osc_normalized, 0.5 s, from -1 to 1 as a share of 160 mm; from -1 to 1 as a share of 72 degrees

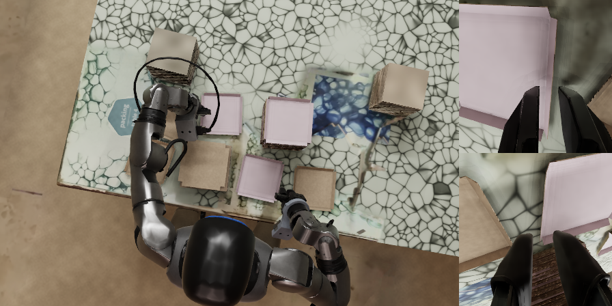R 159 -133 44, 45 25 -86, 5 95 30, 16. L 326 119 18, 3 -30 -95, -14 94 -30, 14. Camera 122 10 1201, 9 1 -100, 17 -99 0

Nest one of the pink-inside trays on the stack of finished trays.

[0.000, 0.000, 0.000, 0.001, -0.002, 0.000, 0.65, 0.005, -0.013, -0.008, -0.007, -0.003, -0.001, 0.66]
